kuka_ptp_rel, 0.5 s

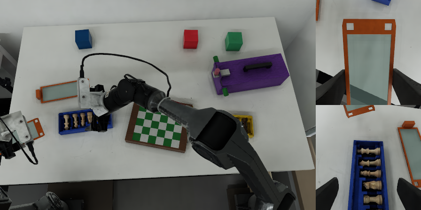R joints 50 132 -104 49 40 -79, 283 210 71, -2 69 -72, 99 9 5, 83. L joints 37 87 -44 -14 49 113, 222 426 71, 17 -6 -98, -91 -40 -13, 63. Camera 0 -1 853, 37 -1 -93, -3 -100 0

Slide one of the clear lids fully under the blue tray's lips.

R: PTP_REL {A1 0.00, A2 0.00, A3 0.00, A4 0.12, A5 0.00, A6 0.00}
R: GRIP(83.4)
L: PTP_REL {A1 0.07, A2 -0.07, A3 0.05, A4 0.02, A5 0.20, A6 0.13}
L: GRIP(22.9)
